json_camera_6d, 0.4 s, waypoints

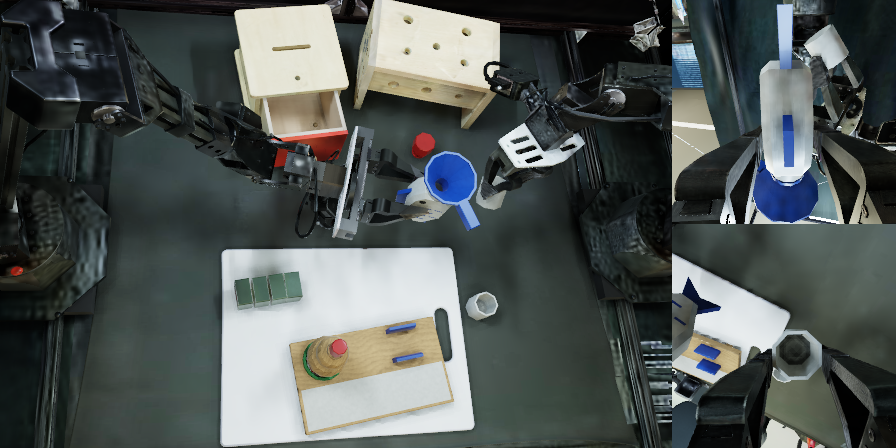R 226 -51 838, -41 46 79, 79 -25 56, 35. L 116 -36 782, 97 21 11, 16 -92 35, 33. Camera 863, 17 -32 -93
{"right": {"position": [0.226, -0.051, 0.838], "rotation": [-0.455, -0.852, 0.257, 0.788, -0.252, 0.561], "gripper": 0.035}, "left": {"position": [0.116, -0.036, 0.782], "rotation": [-0.170, 0.319, 0.932, 0.162, -0.924, 0.346], "gripper": 0.033}}

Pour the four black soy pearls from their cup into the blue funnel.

{"right": {"position": [0.213, -0.049, 0.885], "rotation": [-0.449, -0.891, -0.069, 0.783, -0.429, 0.450], "gripper": 0.023}, "left": {"position": [0.116, -0.036, 0.781], "rotation": [-0.169, 0.320, 0.932, 0.162, -0.924, 0.347], "gripper": 0.021}}
